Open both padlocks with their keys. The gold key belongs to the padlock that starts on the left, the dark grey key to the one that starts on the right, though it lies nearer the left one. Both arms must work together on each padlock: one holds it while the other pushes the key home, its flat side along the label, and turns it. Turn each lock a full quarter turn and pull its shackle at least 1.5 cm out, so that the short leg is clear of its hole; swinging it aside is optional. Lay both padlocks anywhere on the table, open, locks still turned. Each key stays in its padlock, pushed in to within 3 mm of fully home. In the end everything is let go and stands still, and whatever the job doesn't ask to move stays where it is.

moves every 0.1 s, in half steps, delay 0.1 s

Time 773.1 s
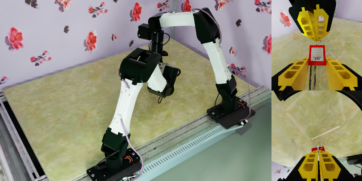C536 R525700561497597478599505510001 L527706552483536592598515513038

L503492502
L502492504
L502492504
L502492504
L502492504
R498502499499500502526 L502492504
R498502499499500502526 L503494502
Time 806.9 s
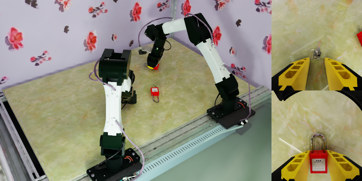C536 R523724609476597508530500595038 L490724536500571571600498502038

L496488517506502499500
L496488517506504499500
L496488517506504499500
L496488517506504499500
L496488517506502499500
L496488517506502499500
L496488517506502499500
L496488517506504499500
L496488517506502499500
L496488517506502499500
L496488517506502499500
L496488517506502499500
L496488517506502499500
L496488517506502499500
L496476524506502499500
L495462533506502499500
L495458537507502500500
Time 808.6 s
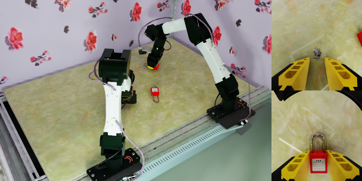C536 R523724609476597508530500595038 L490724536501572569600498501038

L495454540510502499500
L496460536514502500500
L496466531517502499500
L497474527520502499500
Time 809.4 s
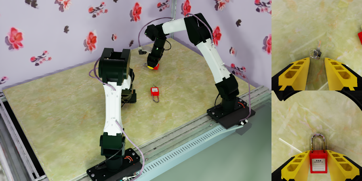C536 R523724609476597508530500595038 L490724536501574567600498501038

L497498515514502500500
L497504515513502499500
L501504517513502499500
L503504517511504498500
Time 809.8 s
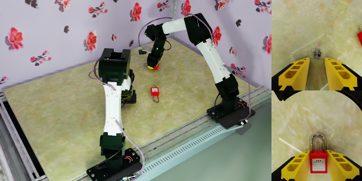C536 R523724609476597508530500595038 L490724536501572569600498501038

L503506514508502498500
L502506511508502498500
L502504511507502500500
L502506511506502499500
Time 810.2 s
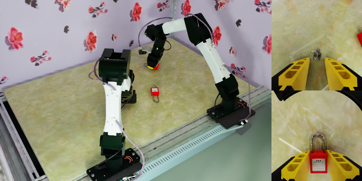C536 R523724609476597508530500595038 L490724537501571570600498501038

L502506511506502499500
L502504511506502499500
L502506511506502499500
L502506511506502499500
L502506511506502499500
L502506511506502499500
L502506511506502499500
L502504511506502499500
L502506511506502499500
L502506511506502499500
L502506511506502499500
L502506511506502499500
L502506511506502499500
L502506511506502499500
L502504511506502499490
L501502513506502499490
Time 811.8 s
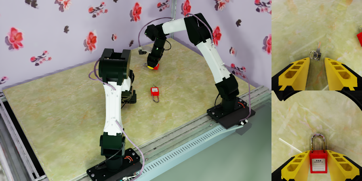C536 R523724609476597508530500595038 L490724537501571570600498501036

L501504513506502499495
L502504511506502499500
L502504511506502499500
L502504511506502499500
L502504511506502499500
L501504510506502499500
L502504511506502499500
L502504511506502499500
L502504511506502499500
L502504511506502499500
L502504511506502499500
L502504511506502499500
L501504510506502499500
L501504510506502499500
L502504511506502499500
L498482518506502499515
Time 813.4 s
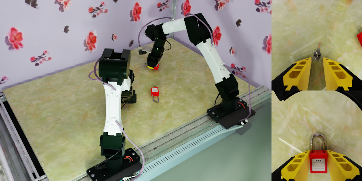C536 R523724609476597508530500595038 L490724537501571570600498501029

L492462523506502499516
L492458533506500499508
L495454544508502498500
L495460540513502499500
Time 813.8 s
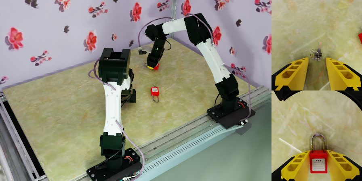C536 R523724609476597508530500595038 L489724537501574567600498501044

L497468537516502498500
L496476531518502498500
L497480529520502499500
L498486525520502499500
L496488524517500499500
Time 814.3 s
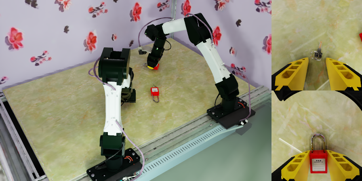C536 R523724609476597508530500595038 L489724537501575566600498501044

L497494522517500499500
L498500521516502498500
L497504519516502498500
L498504518513500499500
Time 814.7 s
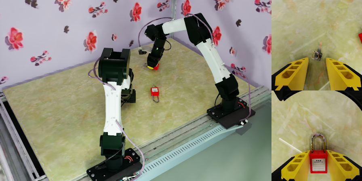C536 R523724609476597508530500595038 L489724537501573568600498501044

L496506517510500499500
L497504515508500498500
L497504515508500498500
L498504513508500498500
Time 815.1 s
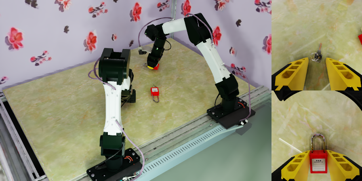C536 R523724609476597508530500595038 L489724538501572570600498500044

L498504513508500498500
L498506513508500498500
L497506512507502500500
L498506511506502499500
L498504511506500499500
L498504511
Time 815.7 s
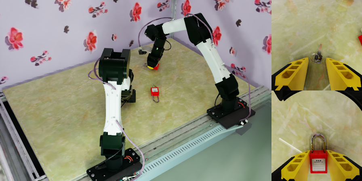C536 R523724609476597508530500595038 L489724539501571571600498500044

L497504508
L497504508
L497504508
L497504508
L497504508
L499504509
L499504509
L497504508
L497504508
L501504506
L505502503506502499500
L505502503506502499491
L504502505504502498491
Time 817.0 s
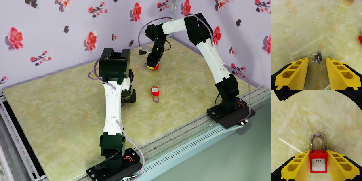C536 R523724609476597508530500595038 L489724539501570571600498500042

L504502505503502499495
L504502505
L504502505
L505502503
L505502503
L504502505
L504502505
L504502505
L505502503
L504502505
L504502505
L505502503
L505504503
L504502505
L504502505
L505502503
L505502503
L504504501
L501504498
L502504497
L504504498
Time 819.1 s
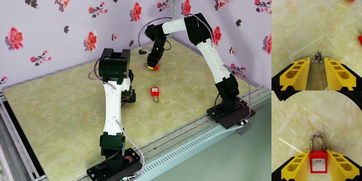C536 R523724609476597508530500595038 L489724539501570572600498500036

L501504498
L503504499
L503504499
L503504499501502498485
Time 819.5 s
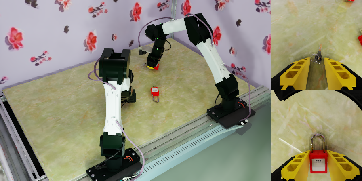C536 R523724609476597508530500595038 L489724539501570572600498500036

L503504499501502498485
L503504499501502498492
L501504498
L501504498
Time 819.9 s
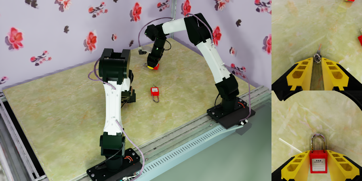C536 R523724609476597508530500595038 L489724539501570572600498500021

L501504498
L501504498
L501504498
L501504498
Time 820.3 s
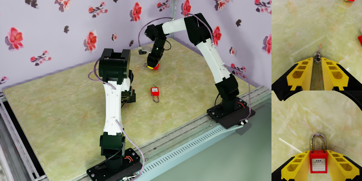C536 R523724609476597508530500595038 L489724539501570572600498500021

L501504498
L501504498
hold
L501504498
L501504498
L501504498
L501504498
hold
L501504498
L501504498
hold
L500504500
L502504501502500501494
L502504501502500501494
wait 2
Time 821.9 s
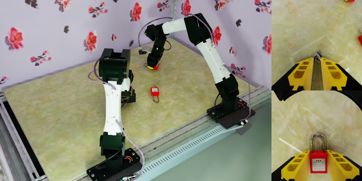C536 R523724609476597508530500595038 L489724539501570572600498500018

hold
L503504499
hold
hold
hold
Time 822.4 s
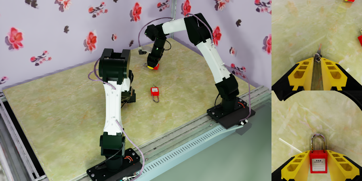C536 R523724609476597508530500595038 L489724539501569572600498500018

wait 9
L500502500500500500492
L500502500500500500492
L500502500500500500483
L500502500500500500483
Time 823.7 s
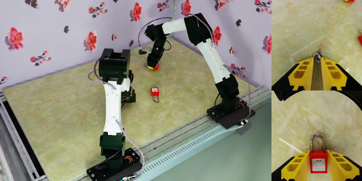C536 R523724609476597508530500595038 L489724539501569572600498500018

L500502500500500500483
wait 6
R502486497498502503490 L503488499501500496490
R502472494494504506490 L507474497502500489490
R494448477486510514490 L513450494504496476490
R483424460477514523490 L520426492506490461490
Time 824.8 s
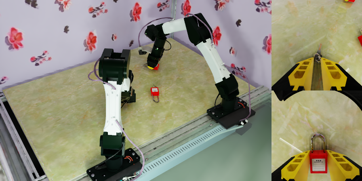C536 R523724608476597506530502595038 L489724538501570572600497501018

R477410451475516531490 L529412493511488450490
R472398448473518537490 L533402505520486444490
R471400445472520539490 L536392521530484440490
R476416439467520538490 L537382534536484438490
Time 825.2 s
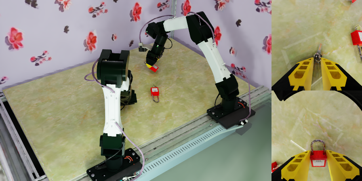C536 R520717602465594496535517592027 L492723530510575566597480509018

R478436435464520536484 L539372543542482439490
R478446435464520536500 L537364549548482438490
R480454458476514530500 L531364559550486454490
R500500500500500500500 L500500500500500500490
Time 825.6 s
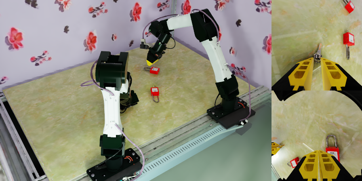C536 R518711592453587483540538583000 L496723525519574565588458521018

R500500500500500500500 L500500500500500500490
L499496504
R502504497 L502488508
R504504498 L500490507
